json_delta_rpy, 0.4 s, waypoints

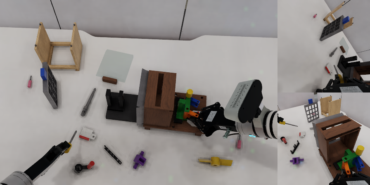R 392 -85 64, 34 62 -71, 87 -49 0, 9. L 288 238 95, 70 -33 -63, 38 -58 72, 14. Camera 94 51 776, 46 2 -89, 4 -100 0

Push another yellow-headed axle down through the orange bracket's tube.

{"right": {"position": {"x": 0.0, "y": -0.1, "z": -0.1}, "grip": 0.00}, "left": {"position": {"x": -16.6, "y": -99.5, "z": 45.3}, "rotation": {"roll": -21.3, "pitch": 17.0, "yaw": -8.0}, "grip": 0.00}}
